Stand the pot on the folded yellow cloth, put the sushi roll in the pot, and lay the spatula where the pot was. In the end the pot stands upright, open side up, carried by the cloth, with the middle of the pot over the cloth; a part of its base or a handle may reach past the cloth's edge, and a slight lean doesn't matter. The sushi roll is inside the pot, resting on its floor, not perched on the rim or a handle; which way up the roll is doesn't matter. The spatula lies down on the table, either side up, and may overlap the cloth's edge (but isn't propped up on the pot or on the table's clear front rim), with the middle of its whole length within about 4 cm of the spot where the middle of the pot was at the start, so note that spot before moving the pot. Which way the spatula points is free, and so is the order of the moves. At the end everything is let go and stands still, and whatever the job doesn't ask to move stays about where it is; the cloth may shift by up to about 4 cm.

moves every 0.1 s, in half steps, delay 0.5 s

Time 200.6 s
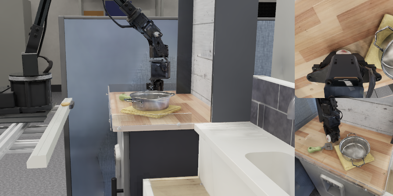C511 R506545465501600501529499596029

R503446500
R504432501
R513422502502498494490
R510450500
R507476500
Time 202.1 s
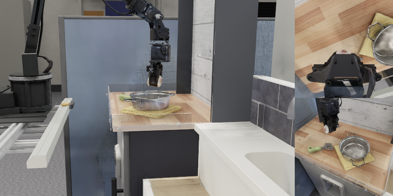C511 R505534466498600500529500596022

R495494469
R490488442
R491486443
R487498438
R485506431
R483510423
R491506447
R493520461
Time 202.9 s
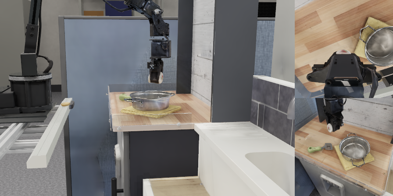C511 R505531460500600501528499596022

R494532467
R490536469
R492532473
R490530479
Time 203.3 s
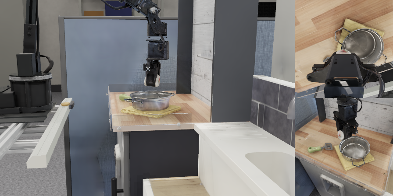C511 R503531446499600501529500596022

R492528487
R495526494
R494526498
R494526498
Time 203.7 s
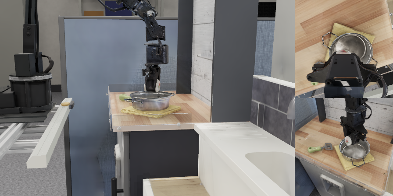C511 R503534441502600501528499596022

R495524497
R494524498
R494518498
R494514498
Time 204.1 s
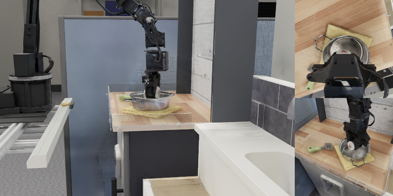C511 R503537439502600500529499596022

R496510499
R496510499
R496510499
R496510499
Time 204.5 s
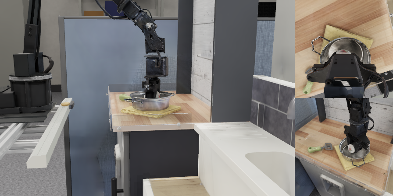C511 R503540438502600500528499596022

R496506499
hold
hold
hold
R500502500500500500523
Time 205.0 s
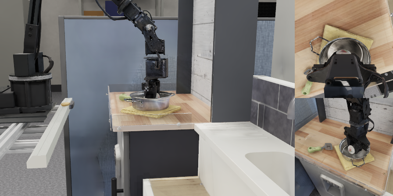C511 R502541438502600500528499596022

R500502500500500500523
R500500500500502500518
hold
hold
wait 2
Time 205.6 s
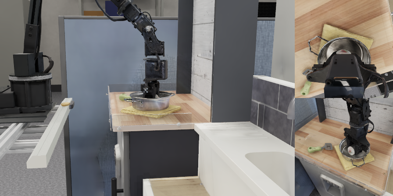C511 R502542438501600500528500596034

R502472501
R500446503
R502432504
R511420505
R511420505
R509422504
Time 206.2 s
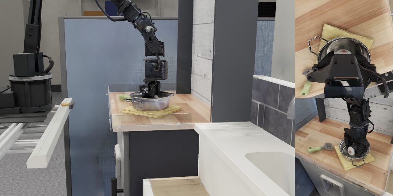C511 R502542438500600500528500596044

R508450503
R506478502
R502492501
R502492501
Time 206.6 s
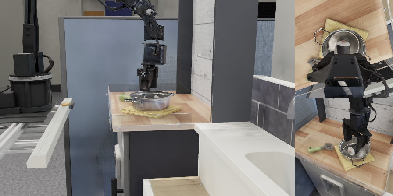C511 R500531438497600501529500596044

R502492501
R502492501
R502494501
R503496500
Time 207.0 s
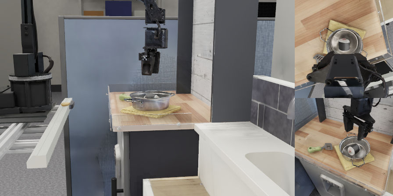C511 R501524439498600501529499596044

hold
hold
hold
hold
hold
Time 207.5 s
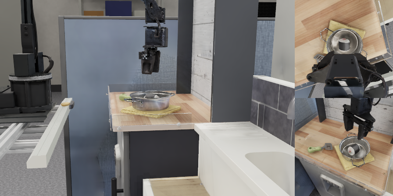C511 R501523439499600501529500596044

hold
hold
hold
hold
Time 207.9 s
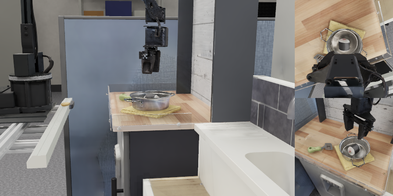C511 R502523438499600501529500596044

hold
hold
hold
hold
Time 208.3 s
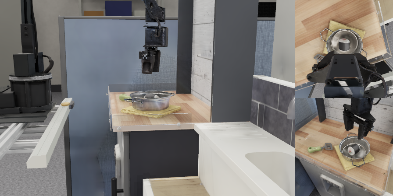C511 R502523438499600501529500596044

hold
hold
hold
hold
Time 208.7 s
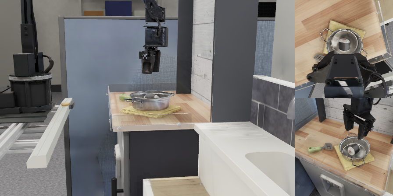C511 R502523438499600501529500596044

done
